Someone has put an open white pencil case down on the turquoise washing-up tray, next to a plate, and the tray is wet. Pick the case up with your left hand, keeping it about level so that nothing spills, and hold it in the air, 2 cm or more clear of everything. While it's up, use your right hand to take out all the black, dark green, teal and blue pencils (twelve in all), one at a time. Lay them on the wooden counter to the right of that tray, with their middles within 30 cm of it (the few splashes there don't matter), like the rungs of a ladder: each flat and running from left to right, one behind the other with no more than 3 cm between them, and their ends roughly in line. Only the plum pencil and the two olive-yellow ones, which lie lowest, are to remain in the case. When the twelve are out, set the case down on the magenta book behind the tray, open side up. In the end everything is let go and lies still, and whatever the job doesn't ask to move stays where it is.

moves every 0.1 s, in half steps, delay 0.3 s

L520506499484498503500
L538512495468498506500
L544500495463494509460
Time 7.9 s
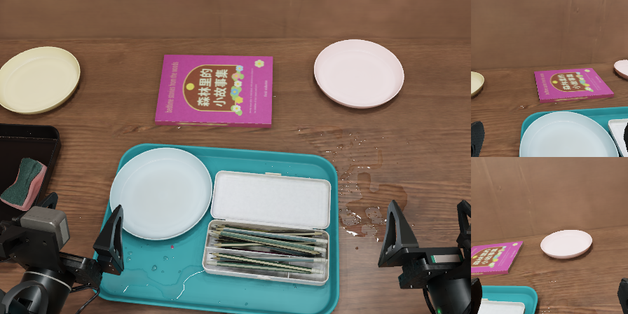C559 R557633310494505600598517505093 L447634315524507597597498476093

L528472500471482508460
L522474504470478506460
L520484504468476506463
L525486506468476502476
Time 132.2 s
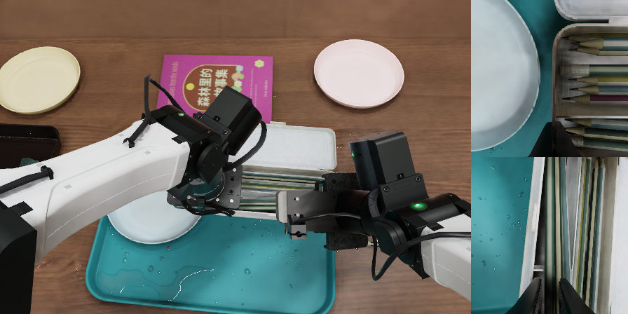C559 R522660322455578543501453588013 L485664329500597523599502490002

hold
hold
hold
R500500502502500500495
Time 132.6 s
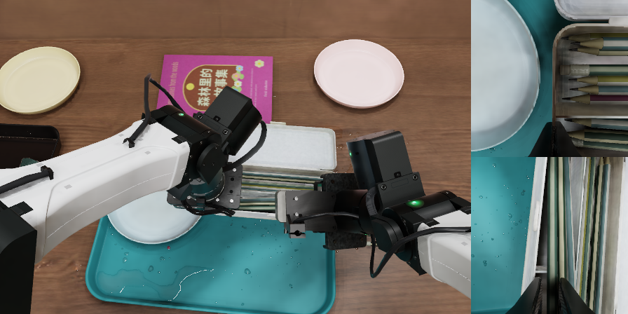C559 R522661322455579542501454589013 L485664329500597523599502490002

R500500500500500500495
R500502498500500500495
R500502498500500500495
hold
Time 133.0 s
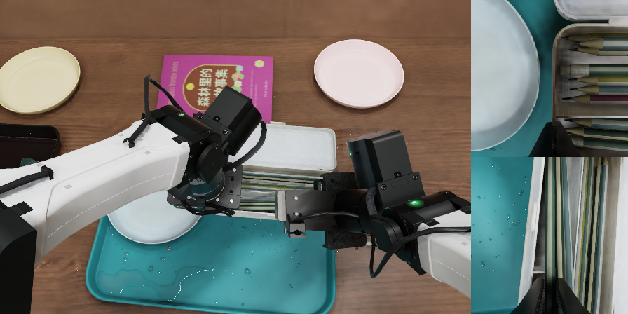C559 R522661323455579542501453589010 L485664329500597523599502490002

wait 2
R502502498500500500508
R506500498
R510498495
R516496495
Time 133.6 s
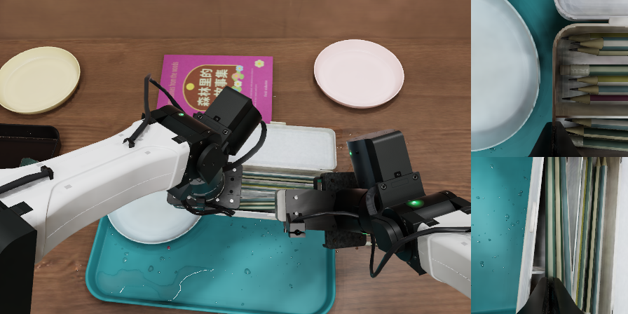C559 R522661323455579542501453588005 L485664329500597523599502490002

R519492493
R519484491502500502500
R517478489504498502500
R515466487508498503500
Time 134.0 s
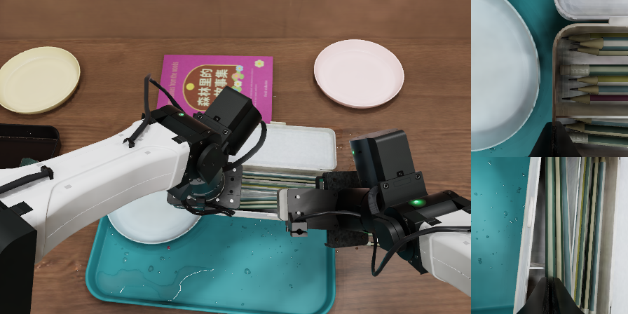C559 R523661323456579543501453588005 L485664329500597523599502490002

R513460483510498505500
R521462484495498508500
R531476484475500510500
R532476504467500511500
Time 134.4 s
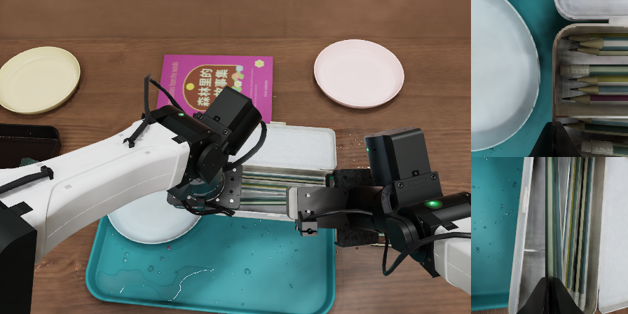C559 R526656323456577546502449586005 L485664329500597523599502490002

R528468520469500514500
R522472528469498514500
R520476531467498514500
R513480535471498514500
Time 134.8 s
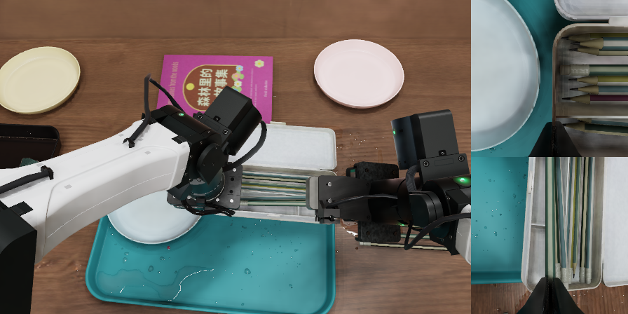C559 R532654321455582535506464593005 L485664329500597523599502490002

R509484533475500514500
R504486526479500514500
R501488516489500511500
R501490514491500509500
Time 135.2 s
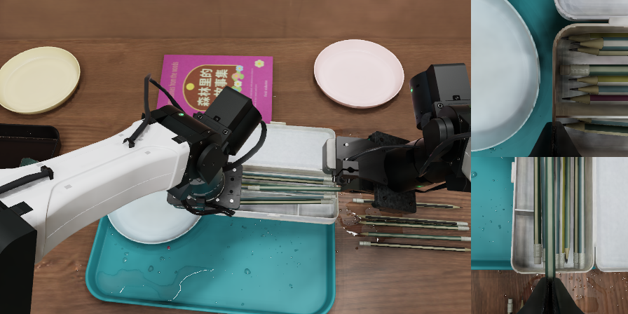C559 R537651326452586519509484598005 L485664329500597523599502490002

R501492512487500509500
R501494516485500509500
R501494516485500509500
R501492516487500509500
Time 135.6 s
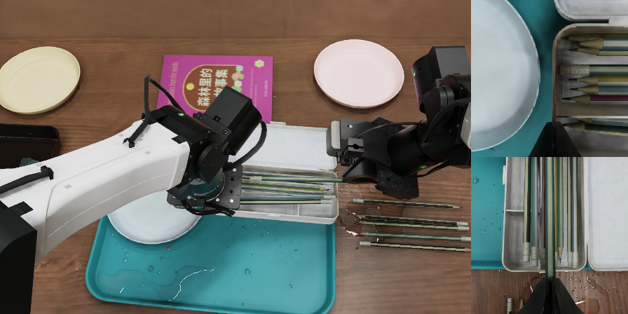C559 R537651329449585512510492599005 L485664329500597523599502490002

R501492512490502507500
R500494506494502506500
R498494500496500506500
R498494498496500506500
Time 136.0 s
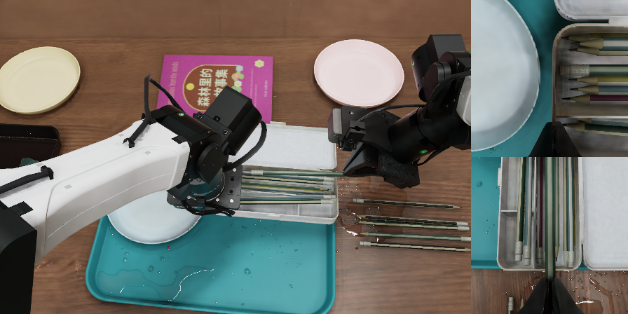C559 R538651331448585505510500599005 L485664329500597523599502490002

R498494498496500506500
R500494498
R498496500
hold
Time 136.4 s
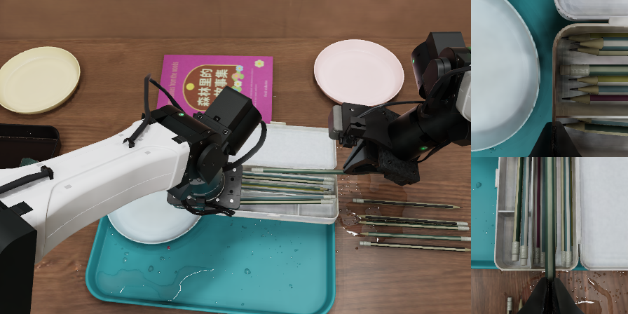C559 R538651332447585504510502599005 L485664329500597523599502490002

hold
hold
hold
hold
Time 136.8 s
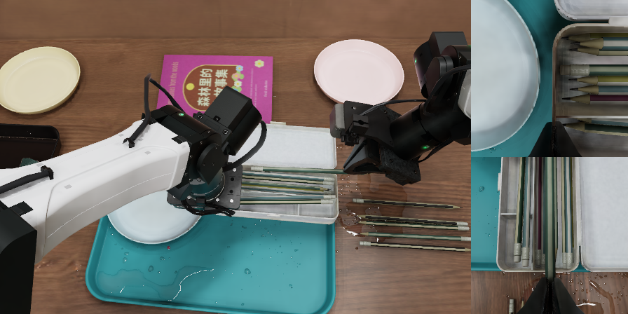C559 R538650332446584503510503599005 L485664329500597523599502490002

hold
R532502500
R562502497
R578502500
R581502504506498500500
R579502506508494499500
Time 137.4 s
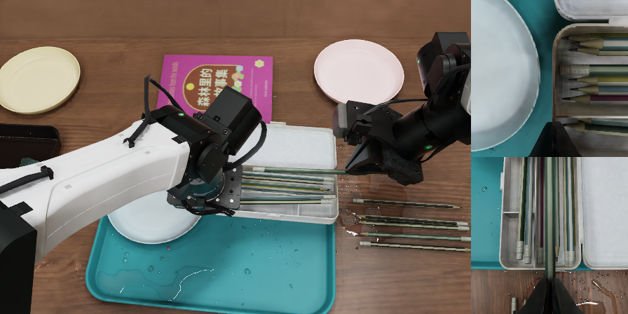C559 R540650332445583502511505599005 L485664329500597523599502490002

R577504506506494500500
R579506508506494500500
R581508510506494500500
R579510510506494498500
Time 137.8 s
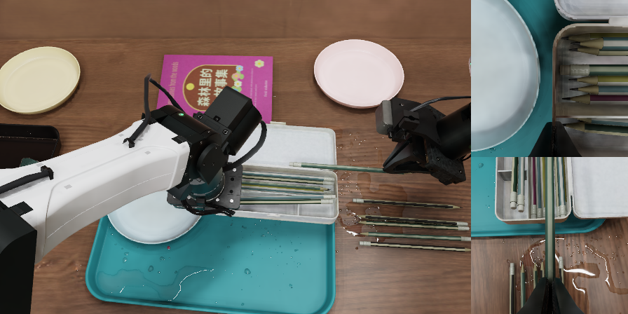C559 R553650332444583504514505599005 L485664329500597523599502490002

R577518512506492498500
R577526510504492498500
R575530508504492498500
R563550505502494496500
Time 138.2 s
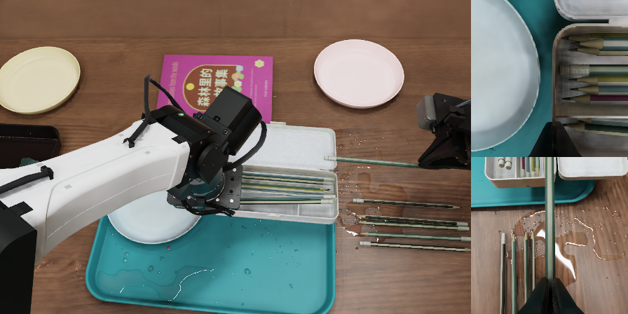C559 R568651334443582505514504599005 L485664329500597523599502490002

R550566504502494496500
R540574503502494496500
R528582502502494496500
R518582497500496496500
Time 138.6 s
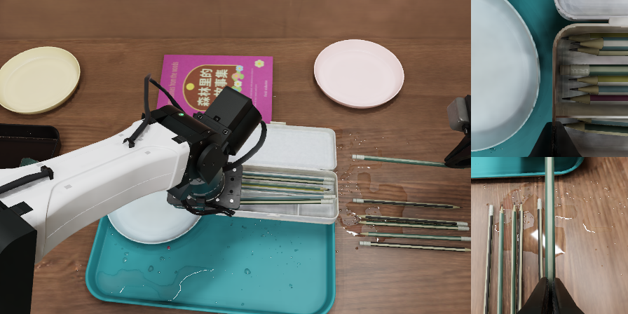C559 R578655336441581506514503599005 L485664329500597523599502490002

R505580488496496496500
R499570480492498499500
R498562478490498499500
R499554480492498499500
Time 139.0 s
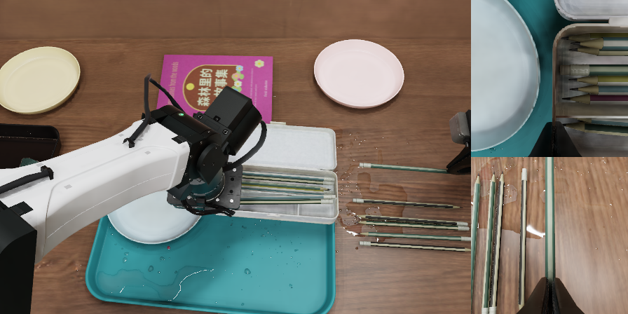C559 R584667340442581509512498599005 L485664329500597523599502490002

R499552480492498499500
R498546478492498499500
R499542480492498499500
R499536480492500499500
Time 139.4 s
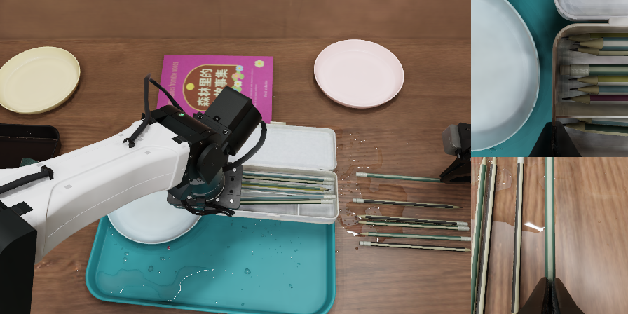C559 R584674339442581508512498599005 L485664329500597523599502490002

R499536480492500499500
R498536478492500499500
R497538480492500499500
R496536478492500499500
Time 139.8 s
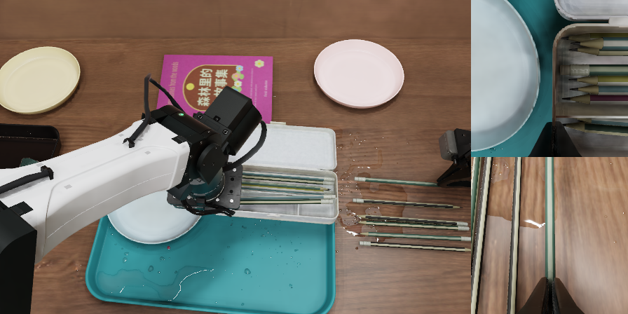C559 R584678339442581508512499599005 L485664329500597523599502490002

R496530478492498499500
R497524480492498499500
R497522480492498499500
R499520482494500498500
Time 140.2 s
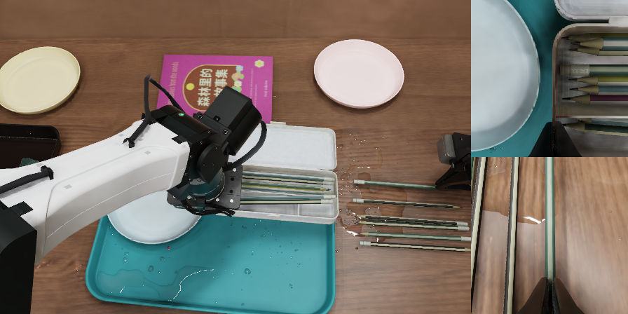C559 R584680339442581508512499599005 L485664329500597523599502490002

R499518482494500498500
R499516484494500498500
R499510490
R500506494
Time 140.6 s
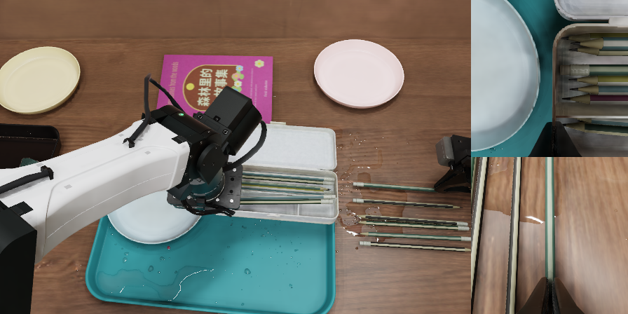C559 R584681338441581507512500599005 L485664329500597523599502490002

R500504496
R500504496
R500504496
R500504496
R500504496498500498514
R500504496498500498511
R500500498498500498505
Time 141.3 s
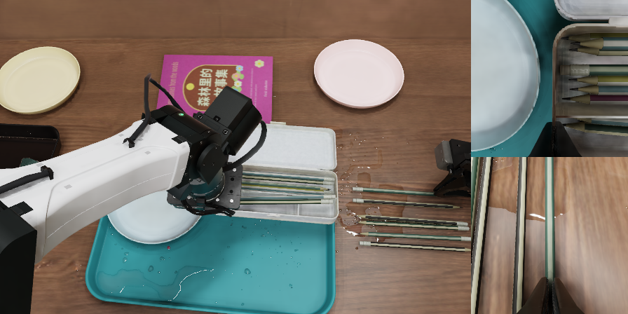C559 R584682337442581506512501599005 L485664329500597523599502490002

hold
R500498502
hold
R503484508504500498500
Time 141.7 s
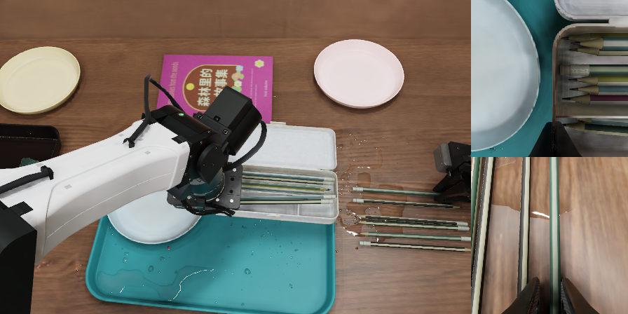C559 R584683336442581505512502599016 L485664329500597523599502490002

R505472512508500495500
R509448519515500491500
R514424525521500486500
R504380524529500486510
R491350517533500488510
R454352499533498491505
R419368486532494496500
R398406483528494500500
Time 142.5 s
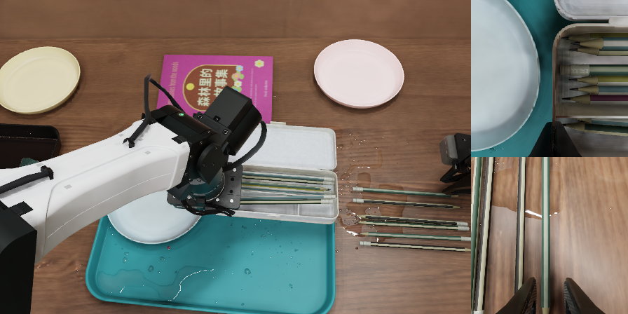C559 R586674338447584511512494599023 L485664329500597523599502490002

R399432487524496502500
R402446483520498504500
R429458487514500505500
R427458489516500505495
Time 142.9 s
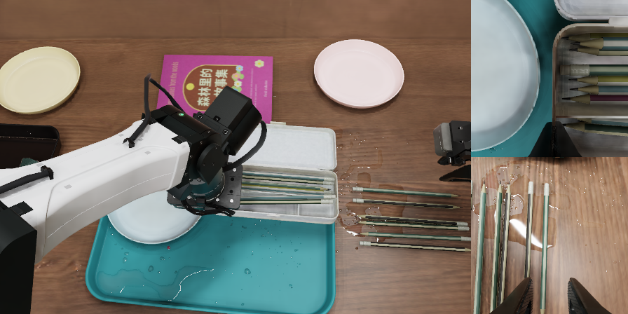C559 R576658335453586521507480598025 L485664329500597523599502490002

R421462490518500505495
R404462481520498504495
R429464485516500505495
R431470485514502505495
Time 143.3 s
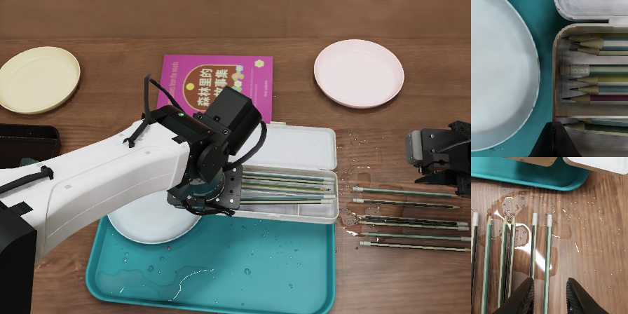C559 R566655333454585526506474596024 L485664329500597523599502490002

R425476486514502503495
R408476479514500501500
R433476483512502503500
R437480485510502501500
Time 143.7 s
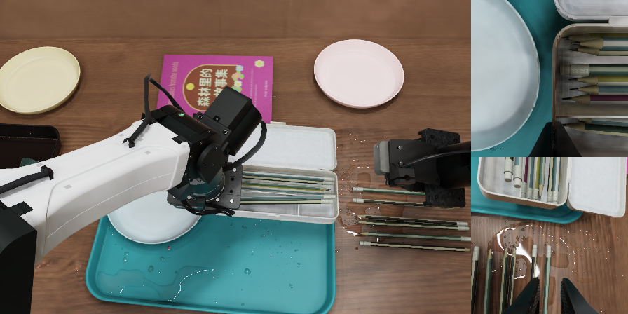C559 R553653330455583533504465594015 L485664329500597523599502490002

R431486485512502501500
R414488480514500501500
R439486485510502501500
R441494488506506502500
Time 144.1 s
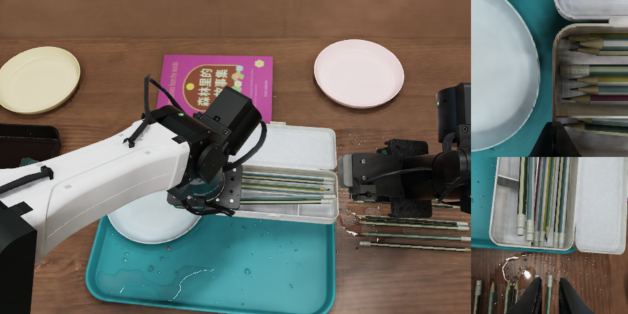C559 R541652327455581538502459591013 L485664329500597523599502490002

R439498494504506502500
R433500491
R445500492502506504500
R462498495500506504500
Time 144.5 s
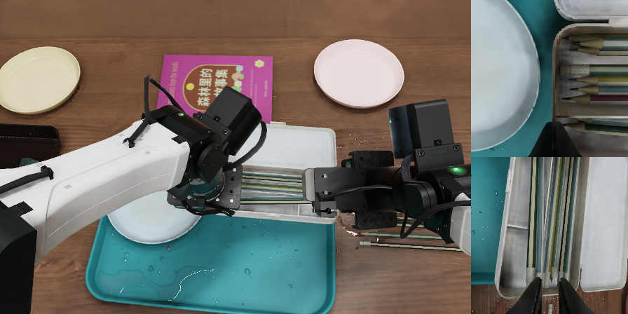C559 R529653325456580541500454589013 L485664329500597523599502490002

R472506496
R476508500
R476512500
R478510498
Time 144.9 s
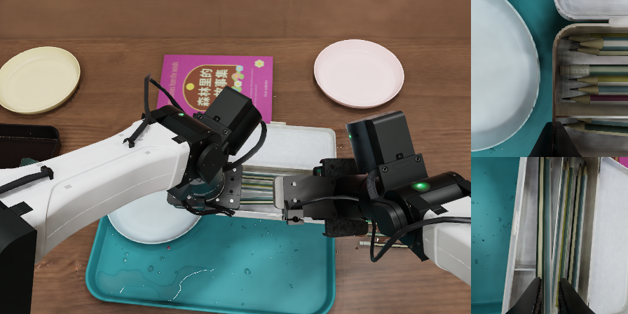C559 R521654324457580542501453589013 L485664329500597523599502490002

R478506498
R480506497
R482508497
R482510497
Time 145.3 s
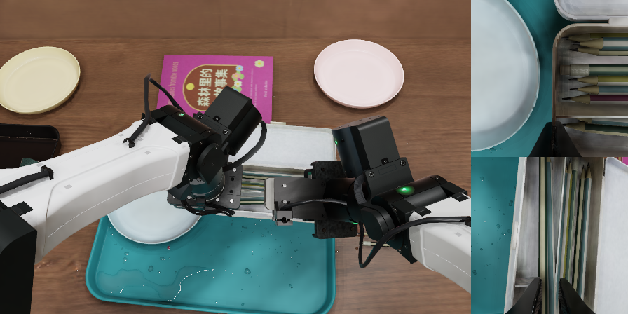C559 R519657325458580543503454589013 L485664329500597523599502490002

R486504495
R488498495
R490492497502496504500
R488492499502496504500
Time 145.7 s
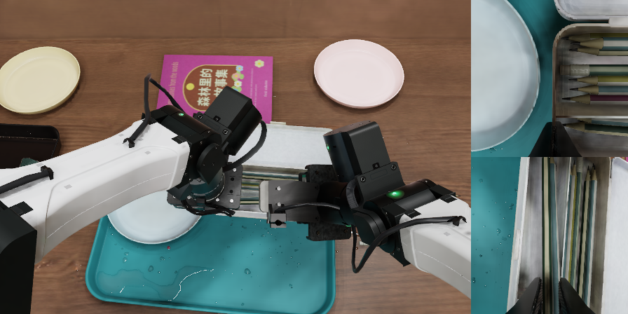C559 R517660325458580543503454589013 L485664329500597523599502490002

R488492497502496504500
R490492497
R492494499
R494492498
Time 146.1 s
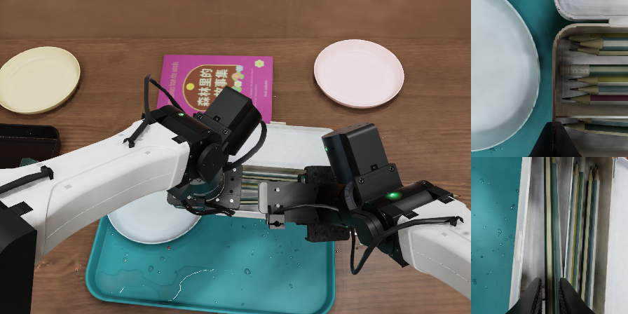C559 R517660325458580543503454589013 L485664329500597523599502490002

R496494498
R496494498
R498494500
R498494500
R498494500
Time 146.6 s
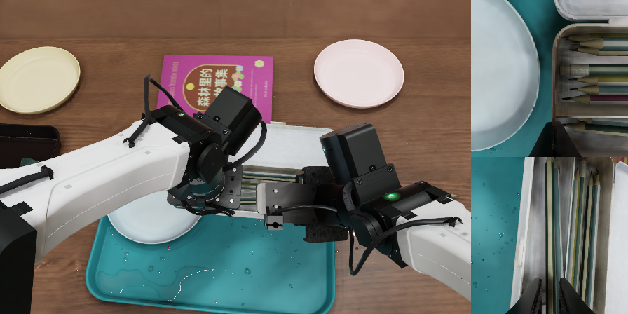C559 R516660324457580543502454589013 L485664329500597523599502490002

R500496500
hold
hold
hold
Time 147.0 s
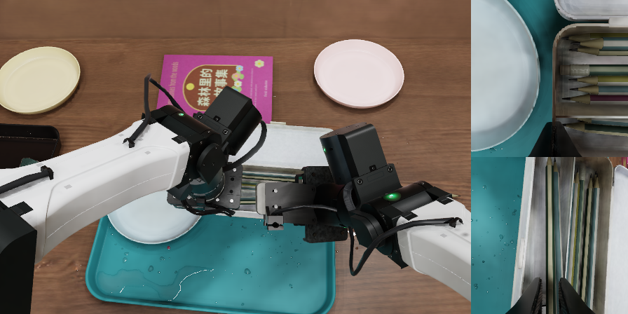C559 R516659324456579542502454589013 L485664329500597523599502490002

hold
R500504502
R498508504
R498512506
R498518506
R498524504
R500526502494500498500
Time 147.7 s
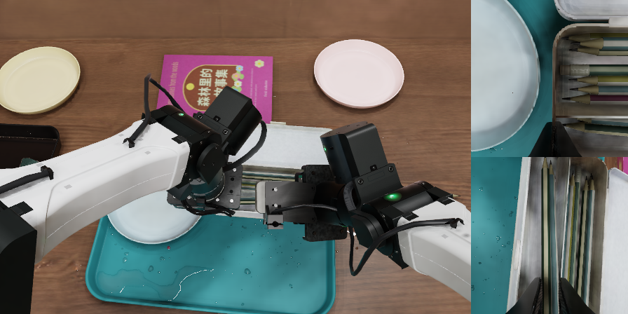C559 R515658325456578544503452588013 L485664329500597523599502490002

R500522500
R502520498
R502518498
R502518498
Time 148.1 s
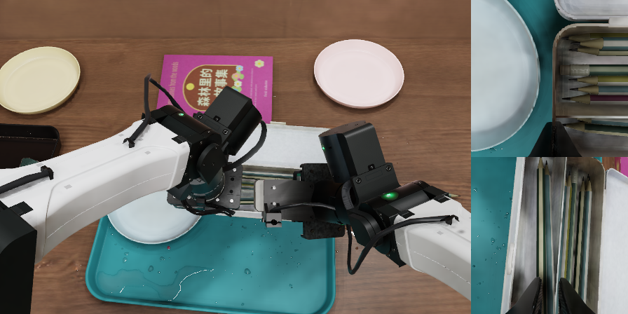C559 R515659326455578544503452588013 L485664329500597523599502490002

R502518498
R502516500
R502514498
R502506500
hold
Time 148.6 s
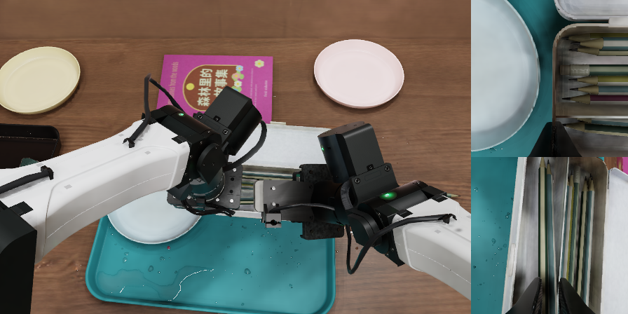C559 R515660326455578544503452588013 L485664329500597523599502490002

hold
hold
hold
hold
R500502500
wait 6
R500502500
R500502500500500498495
R500502500500500498495
R502502502500500498495
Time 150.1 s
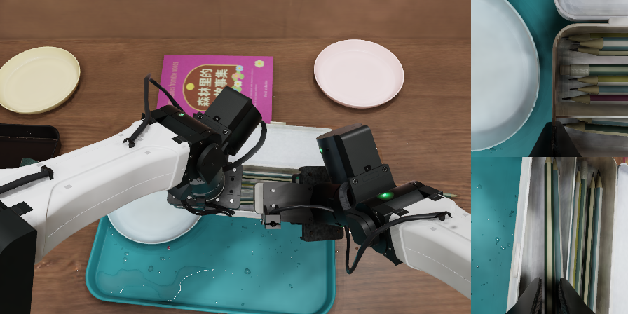C559 R515662326456579542502454589013 L485664329500597523599502490002

R502500502500500498495
hold
hold
hold
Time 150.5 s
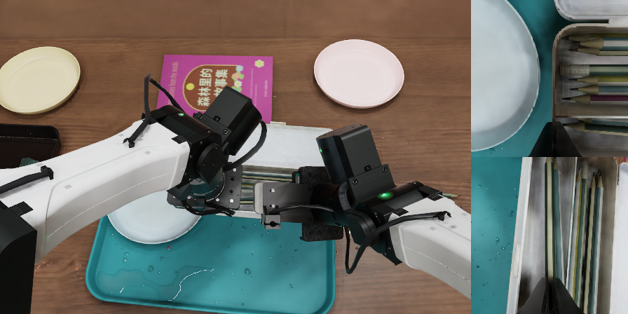C559 R515662326456579542502454589005 L485664329500597523599502490002

R506498500500500500508
R510494499
R514492495
R518488495
R522480494504500500500
R524474494506500502500
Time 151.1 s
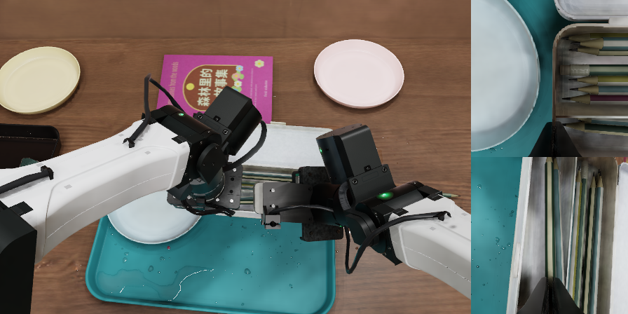C559 R515662326456579542502454589005 L485664329500597523599502489002

R519460491510498503500
R517448487512498505500
R525450488495498508500
R536458493475500512500
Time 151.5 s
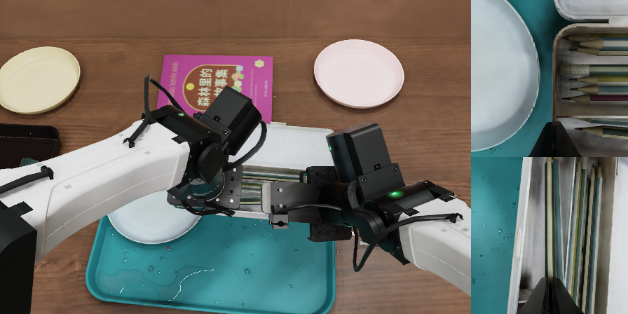C559 R517661325456580542502455589005 L485664329500597523599502489002

R535454517467500514500
R523444538471498520500
R515452545473498520500
R509460543477496520500
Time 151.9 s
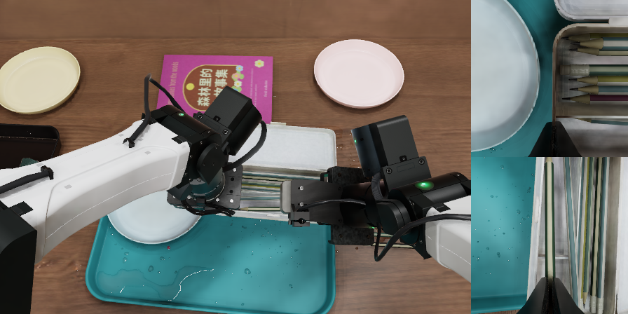C559 R524658320458583535505463593005 L485664329500597523599502489002

R503464540483496517500
R498468530495496514500
R496472528497496512500
R498474524495498510500
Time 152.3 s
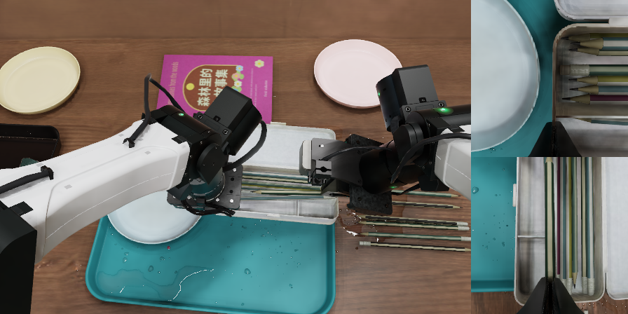C559 R530654326453587516510488599005 L485664329500597523599502489002

R500476530493498511500
R500478530493500511500
R500478530493500511500
R500478526493500509500
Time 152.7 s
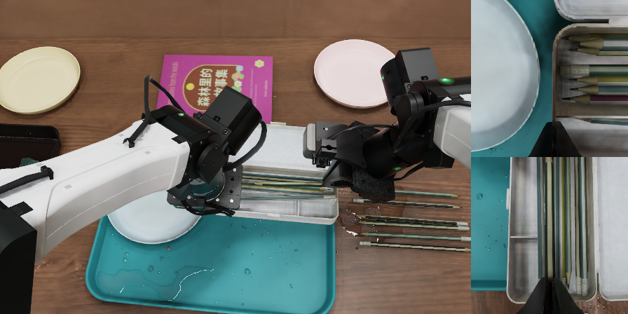C559 R530652328450586508511496599005 L485664329500597523599502489002

R498478522499498508500
R497480518505498508500
R497480514507498508500
R497480512506500506500
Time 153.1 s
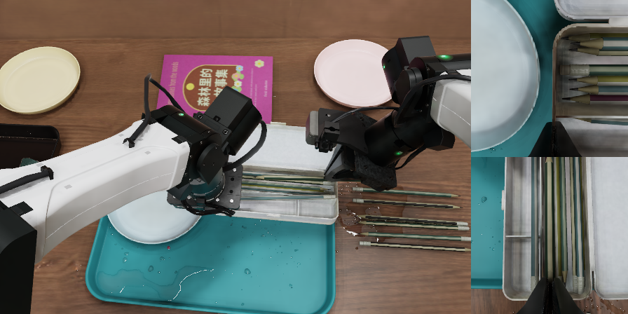C559 R531652331448586501512505599005 L485664329500597523599502489002

R497482512506500506500
R497482512506500506500
R499484510504500506500
R498488506
